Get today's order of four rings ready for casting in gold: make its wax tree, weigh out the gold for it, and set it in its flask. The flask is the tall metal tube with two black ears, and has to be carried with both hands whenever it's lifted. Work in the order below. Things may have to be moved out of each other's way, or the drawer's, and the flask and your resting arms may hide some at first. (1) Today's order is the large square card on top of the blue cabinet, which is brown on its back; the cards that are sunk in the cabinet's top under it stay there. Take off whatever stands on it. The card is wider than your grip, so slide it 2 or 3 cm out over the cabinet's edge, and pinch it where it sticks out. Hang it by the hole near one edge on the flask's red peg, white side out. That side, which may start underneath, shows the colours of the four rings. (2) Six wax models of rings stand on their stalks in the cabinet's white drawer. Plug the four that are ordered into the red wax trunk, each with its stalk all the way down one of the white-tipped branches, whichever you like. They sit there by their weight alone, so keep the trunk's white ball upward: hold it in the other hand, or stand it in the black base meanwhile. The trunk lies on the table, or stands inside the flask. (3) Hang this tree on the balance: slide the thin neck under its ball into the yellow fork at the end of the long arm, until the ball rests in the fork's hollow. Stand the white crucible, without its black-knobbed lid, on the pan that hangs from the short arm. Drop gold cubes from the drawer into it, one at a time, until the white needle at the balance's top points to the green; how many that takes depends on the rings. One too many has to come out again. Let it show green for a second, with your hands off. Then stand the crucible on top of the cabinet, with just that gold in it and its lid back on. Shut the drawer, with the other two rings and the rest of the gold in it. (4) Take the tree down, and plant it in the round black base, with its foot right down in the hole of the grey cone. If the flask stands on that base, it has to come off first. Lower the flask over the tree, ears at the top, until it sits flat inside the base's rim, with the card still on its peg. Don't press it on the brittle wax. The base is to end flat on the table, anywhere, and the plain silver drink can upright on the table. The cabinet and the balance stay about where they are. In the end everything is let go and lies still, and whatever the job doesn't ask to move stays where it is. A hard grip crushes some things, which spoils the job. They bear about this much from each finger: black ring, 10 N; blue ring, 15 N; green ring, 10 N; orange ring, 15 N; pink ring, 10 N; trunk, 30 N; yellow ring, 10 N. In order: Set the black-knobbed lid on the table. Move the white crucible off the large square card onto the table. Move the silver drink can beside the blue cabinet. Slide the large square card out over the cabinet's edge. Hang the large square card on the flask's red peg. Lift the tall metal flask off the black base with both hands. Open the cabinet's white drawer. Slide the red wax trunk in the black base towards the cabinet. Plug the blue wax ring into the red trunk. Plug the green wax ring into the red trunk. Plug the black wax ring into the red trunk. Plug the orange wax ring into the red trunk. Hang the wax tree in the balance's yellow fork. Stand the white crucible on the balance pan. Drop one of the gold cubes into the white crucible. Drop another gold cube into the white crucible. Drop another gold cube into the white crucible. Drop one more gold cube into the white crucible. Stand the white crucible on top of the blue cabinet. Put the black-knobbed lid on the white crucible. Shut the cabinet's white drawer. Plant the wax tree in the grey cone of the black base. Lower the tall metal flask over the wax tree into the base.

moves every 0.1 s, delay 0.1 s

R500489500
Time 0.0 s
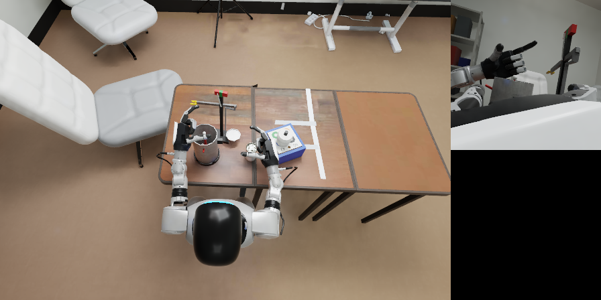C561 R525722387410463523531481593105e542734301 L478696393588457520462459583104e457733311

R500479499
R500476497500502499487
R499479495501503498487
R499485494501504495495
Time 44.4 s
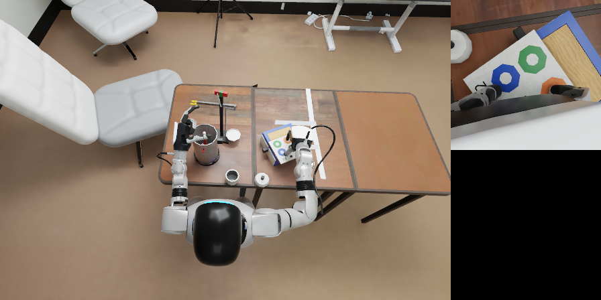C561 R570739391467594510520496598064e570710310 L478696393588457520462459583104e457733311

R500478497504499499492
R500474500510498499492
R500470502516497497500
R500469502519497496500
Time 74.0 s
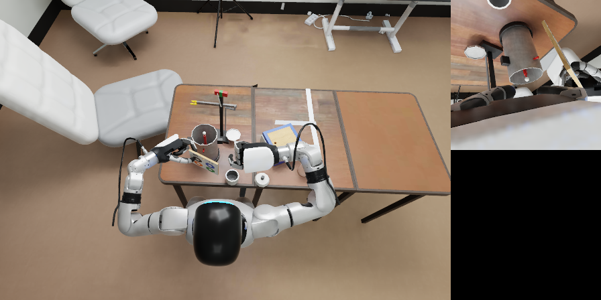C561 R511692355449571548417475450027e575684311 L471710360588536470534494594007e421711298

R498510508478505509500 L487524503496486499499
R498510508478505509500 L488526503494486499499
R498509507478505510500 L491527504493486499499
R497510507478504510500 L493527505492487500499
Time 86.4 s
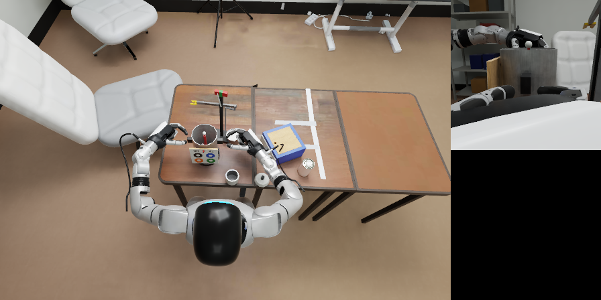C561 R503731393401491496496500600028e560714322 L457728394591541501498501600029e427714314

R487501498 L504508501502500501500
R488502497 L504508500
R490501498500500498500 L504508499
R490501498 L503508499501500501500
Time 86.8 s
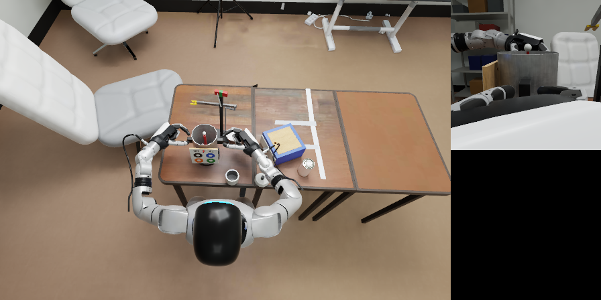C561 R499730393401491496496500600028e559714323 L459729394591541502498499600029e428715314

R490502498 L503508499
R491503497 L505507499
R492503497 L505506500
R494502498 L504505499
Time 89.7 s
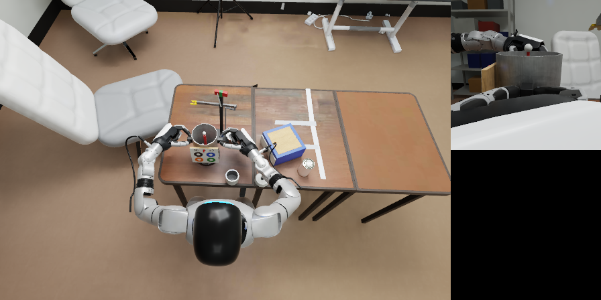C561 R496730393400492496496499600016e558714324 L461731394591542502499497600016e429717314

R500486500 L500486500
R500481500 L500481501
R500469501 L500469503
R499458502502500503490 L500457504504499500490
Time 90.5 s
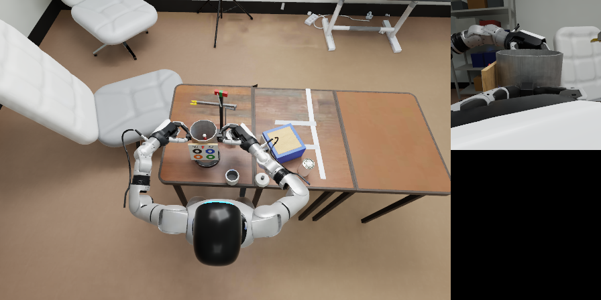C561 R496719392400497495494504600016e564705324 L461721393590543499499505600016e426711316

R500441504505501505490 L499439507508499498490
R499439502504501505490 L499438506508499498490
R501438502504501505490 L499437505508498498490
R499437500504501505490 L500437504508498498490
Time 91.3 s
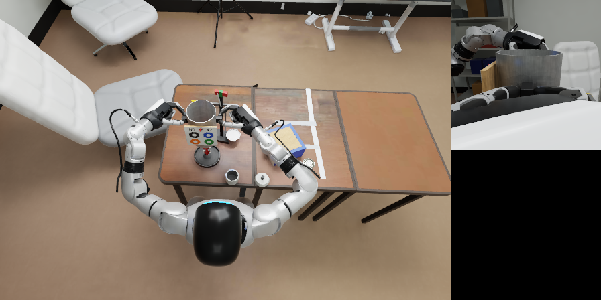C561 R495689393400496496496502600016e566690326 L461691394590543500498503600016e424695323

R499454497503500504490 L496456500506498499490
R497461496503499504490 L494462497506498499490
R490471492503498505490 L488471492506496499490
R485475489504496505490 L483475487507495499490
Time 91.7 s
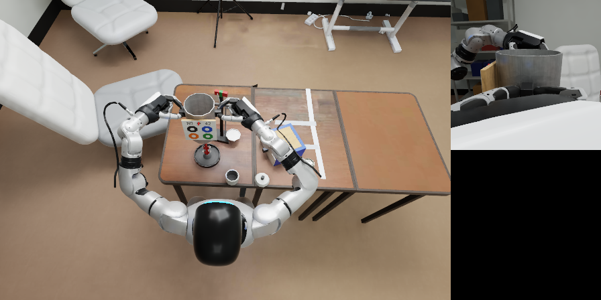C561 R494681392400497495495503600016e565686327 L459682393590543501497504600016e424689324

R478478484504495505490 L477478480507494499490
R473478480505494505490 L471478476508493499490
R477479482505495505490 L475477479509494499490
R477479483505495505490 L475479479509493499490
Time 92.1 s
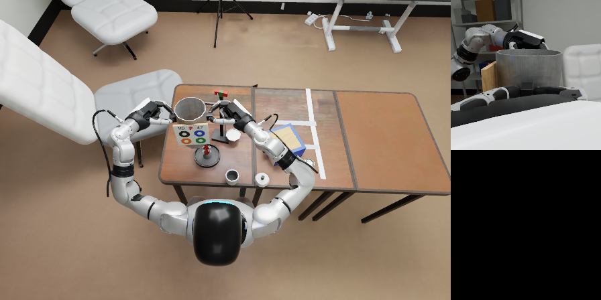C561 R486681388401496489489504599016e563686330 L451682386590543506491506599016e420689317

R475478482505494505490 L473478477509493500490
R479479485504495505490 L476477481509493500490
R481480486505496505490 L479477484510494500490
R482482487504496505490 L479482484509494500490
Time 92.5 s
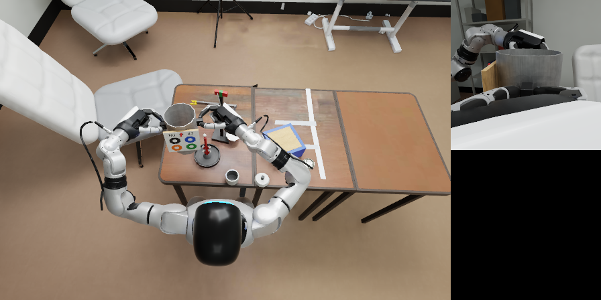C561 R478681383402497482482504598016e560687332 L443682379590543512485506599016e417691309

R481491487504496506490 L478491483509494500490
R482498488504496506490 L479496484510495501490
R483505489505496506490 L481506485509495501490
R483509490505497506490 L480508486510495502490
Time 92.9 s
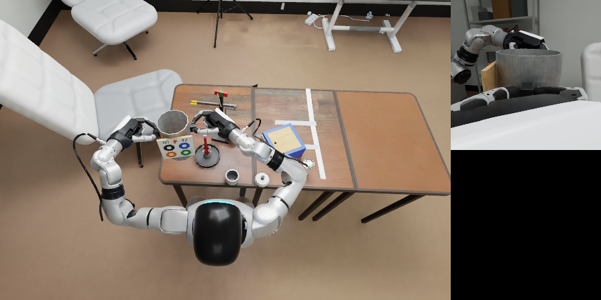C561 R471686379403497477477504597016e558689334 L437688373590541516480506598016e417696303

R486507492504497506490 L482506488509495503490
R485508492504497506490 L482510488508495502490
R484511491504497505490 L481511488508495503490
R486511494504498505490 L482511490508495504490
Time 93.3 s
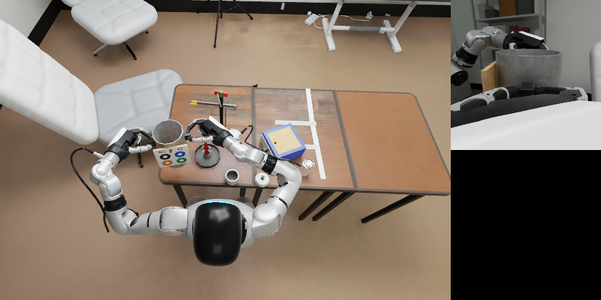C561 R466696375404496473473504596016e555696335 L432697368589540521475505597016e419705297

R486512493504497505490e490522499 L483513490507496504490
R485515493504497505490 L482517490507495504490
R490509497504499504490 L486510493507496504490
R494508499503500504490 L490509496507498504490
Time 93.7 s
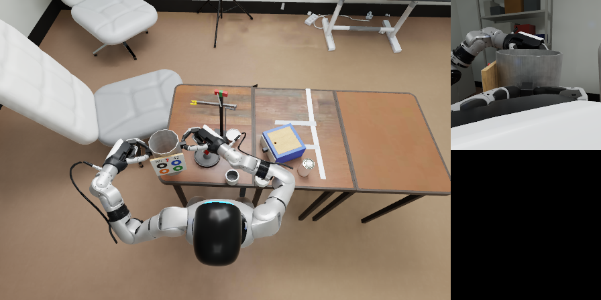C561 R460706372405496469469503595016e552703335 L427707364588540525471504596016e422713291

R495509499503500505490 L492511499506499503490
R497515501503500504490 L493517500506499503490
R499516503503500504490 L496519503505499503490
R501517504503501504490 L498520504505499503490
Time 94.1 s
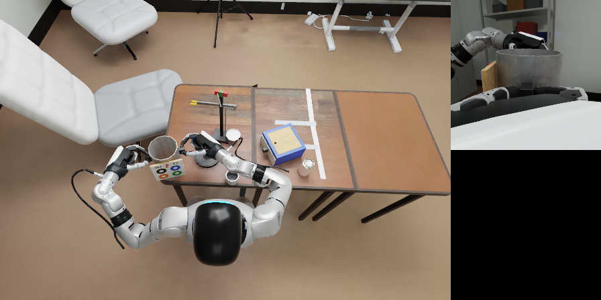C561 R458714371405495468468502595016e550709333 L425715362588540527470503595016e426718289

R501518504503501504490 L498521504505499503490
R501518504503501504490 L498520504505499503490
R500515504503501504490 L497518505505500503490
R500506504503501504490 L497510505505500503490
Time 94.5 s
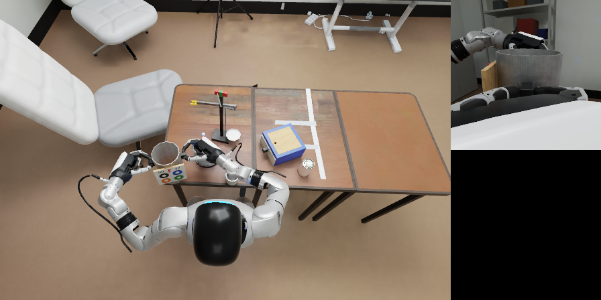C561 R459725371406495467467503594016e548714330 L425726362588540527469503595016e430722287

R500503503503501504490 L498507505505500503490
R501501504503501504490 L499504505505500503490
R501499504503501504490 L498502505505500503490
R500496503503501504490 L498499505505499503490
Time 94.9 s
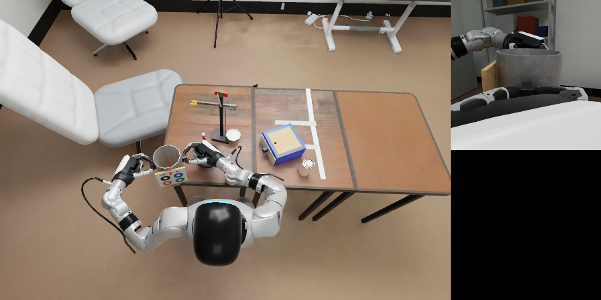C561 R459731371406495467467502594016e546717329 L425732362588540527470503595016e431723287

R500496503502501504490 L498499504505499503490
R500495503501501504490 L498499504504499502490
R500498503501501503490 L498501503503499502490
R501500502 L498504503
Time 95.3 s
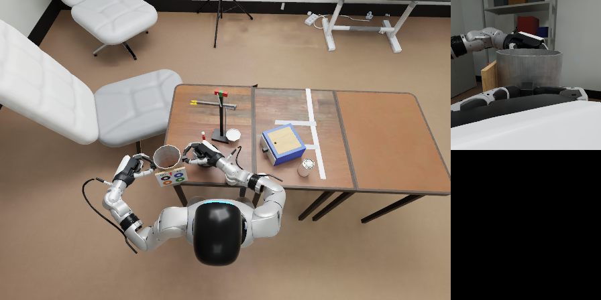C561 R458732371406495467467500594016e545718329 L425732362587540528469500595016e432724288

L499503503
R501502501 L499505502
R501505501 L499508502
R501505501 L499507502
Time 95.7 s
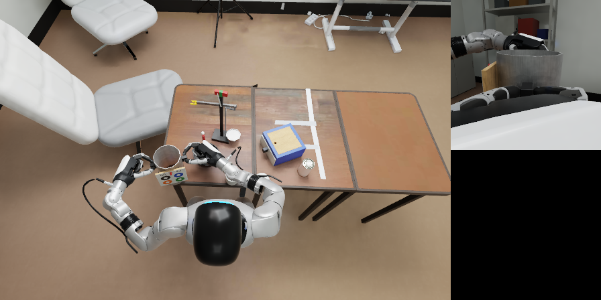C561 R458732372406493467467498594016e545718328 L425733363587540529470498595016e432724288

R501504501 L499507501
R501504500 L500507501
R501504500 L500506501
R501504500 L500506501
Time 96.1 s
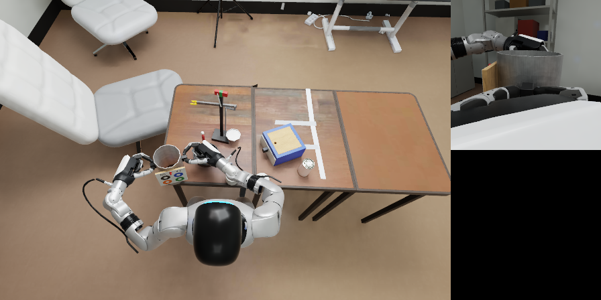C561 R458732372406492467467497594016e544719328 L425733363587541529470496595016e432724288

R501504500 L499506501
R501504500 L499506501
R501504500 L499506500
R501504500 L499506500
R501503500 L499506500
R501503501 L500507500
R501503500 L500507501
R501503500 L500507500
R501503500 L499507500
R501503500 L499506500
R501503500 L500506500
R501503500 L500507500
R501503500 L500506500
R500502501500500499522 L500503500499500500519
R500500501500500500522 L500499500500500500519
R501501500500505500517 L494490497500500500514
R503486504503511504505 L488474496503500500505
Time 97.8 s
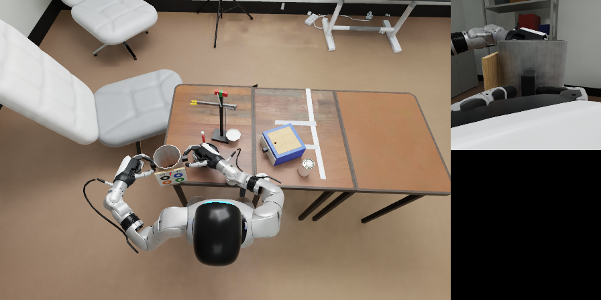C561 R459737370406496467467502594025e544719327 L425735363587541528470499595022e432724288

R503478504505513505500 L486463497503500500500
R504479503504512505500 L486459498504499500500
R510480503504512505500 L488456501504499501500
R515478504505511505500 L490455503505500502500
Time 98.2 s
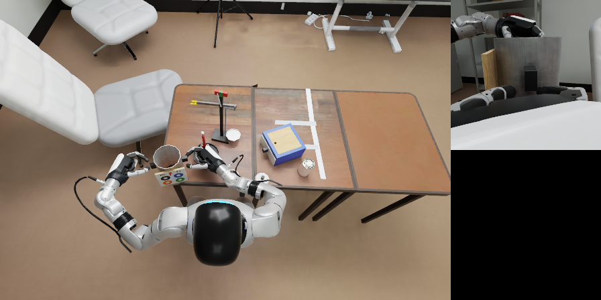C561 R460737370402496480480502598026e547721325 L420726361587542527470501595023e428720288

R524474502505509505500 L493459507505502504500
R532473502505508505500 L495462509506503505500
R529469498505504506500 L500470511506504505500
R528469502505503506500 L505474514507505505500
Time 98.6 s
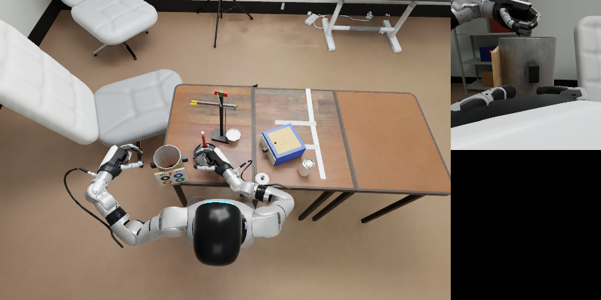C561 R470736369401498489489502599026e554720321 L418714363585545526473497596023e423715291

R521471504508501504500 L514480519507506506500
R518476508510500501500 L520482523508507507500
R515479510512500498500 L527486526507508508500
R516479512514499497500 L529489528507509508500
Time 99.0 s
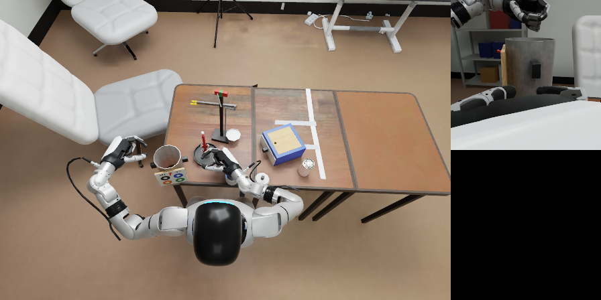C561 R478735369401502490490499599026e561716318 L424710369585548521481491598023e422713296

R516480513515500496500 L529491528507508509500
R516481513515499495500 L530493527505507508500
R517481514515500494500 L532494527504507508500
R518482514514499493500 L532493528504507508500
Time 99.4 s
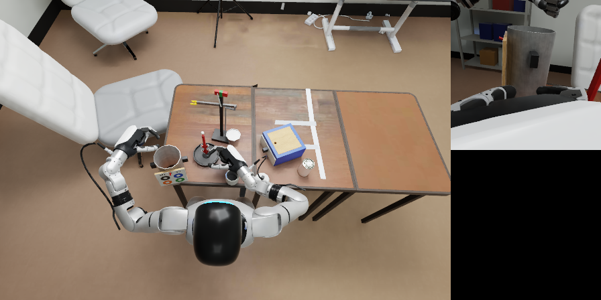C561 R484735371402515489487490599026e564712318 L435709378583554514492486599023e422712303

R518483515514500492500 L533496527503507508500
R518483515514500492500e508489497 L533497526502507508500
R517483514514500492500e507491497 L531497523501506508500
R520484515514500490500 L531498523502505509500
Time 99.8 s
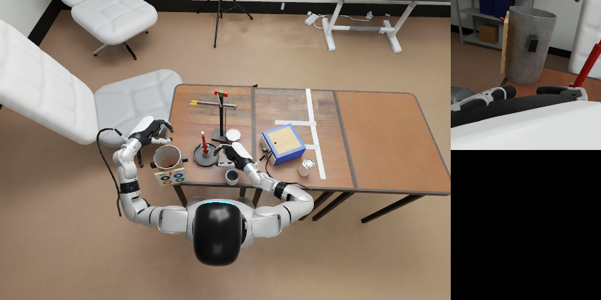C561 R491737373405530489484483597026e567708317 L448709386579561506503485599023e423710311

R523483517516499487500 L532503523501505509500
R514482513513499492500 L522501517502503507500
R515482514513499491500 L519502514503503508500
R519484515513500488500 L517503514503504509500
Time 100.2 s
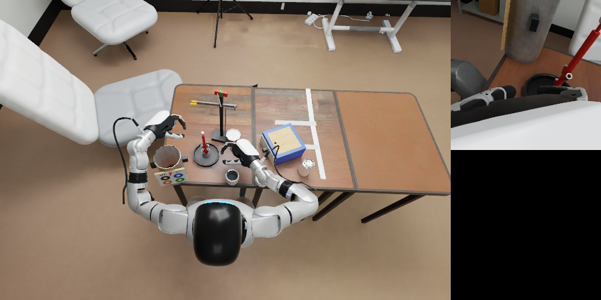C561 R499738376412547492480477595026e570704316 L458712391573568500511489599023e426709318

R525485518514500484500 L524507514503507512500
R524486517513500483500 L524511512503509515500
R523487516512499483500 L522512508503509515500
R522487515512499482500 L520511506502509514500
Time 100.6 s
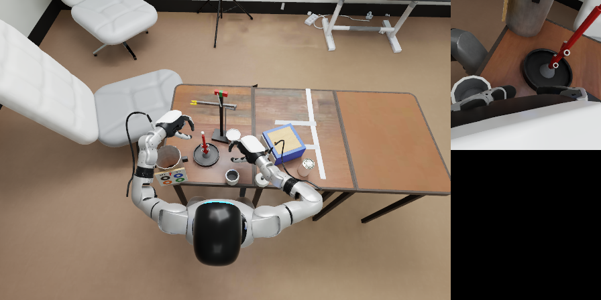C561 R508739379425566497474475593026e572699315 L465719394562578492521493597023e428708322

R522487516511499481500 L517506505503508511500
R521487515511499481500 L514501505504507509500
R521487515510500481500 L508496504504505505500
R521487515510500481500 L504491505505503502500
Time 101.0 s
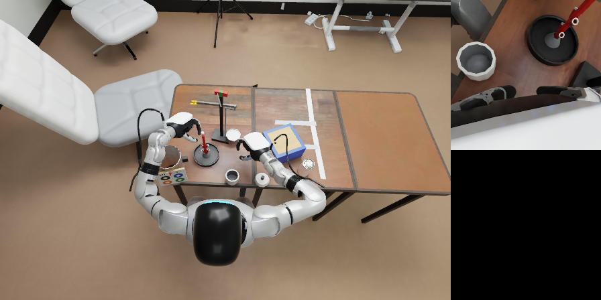C561 R518740382444583501468477592026e573694315 L471725393551585486531498595023e430707325

R520487516509500481500 L502488506505501500500
R521488517509500480500 L502486506505501500500
R521488517508500480500 L502486506505500500500
R522489516508501479500 L502486506505500500500
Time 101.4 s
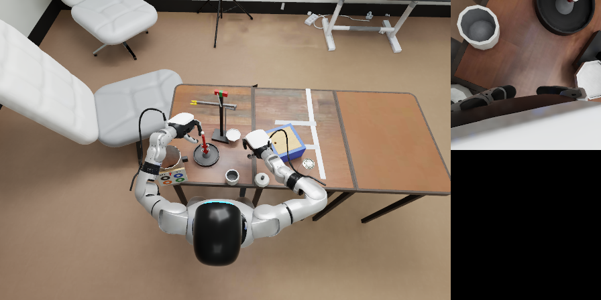C561 R526742385467594504463483591026e573691316 L471725393549586485532498595023e430707326

R522490516508501479500 L501489505505500500500
R520491516508500479500 L501491504504500499500
R520493517508500480500 L501493503
R518493517508500482500 L501496501
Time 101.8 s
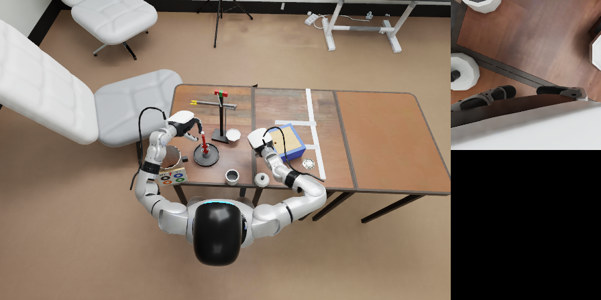C561 R535744387493600506462492592026e572690318 L471723394550586488532495595023e430707326

R514492516507500487500
R513491515507500490500e498504502
R509491514507499492500e499504502
R507490514507499492500
